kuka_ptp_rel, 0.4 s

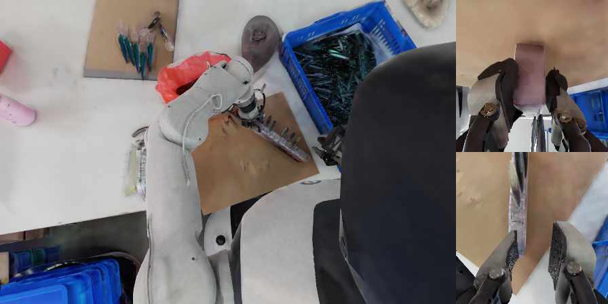R joints -98 2 50 -141 -40 19 5, 263 -163 152, 57 55 -61, 71 -70 4, 28. L joints 3 -90 37 -45 -102 54 -36, 391 -6 45, -36 -31 -88, 69 -72 -3, 22. Camera 107 151 950, 22 -4 -98, -16 -99 0

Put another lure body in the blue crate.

R: PTP_REL {A1 2.10, A2 -19.11, A3 -2.04, A4 9.35, A5 -11.24, A6 -4.28, A7 0.78}
R: GRIP(27.6)
L: GRIP(11.0)
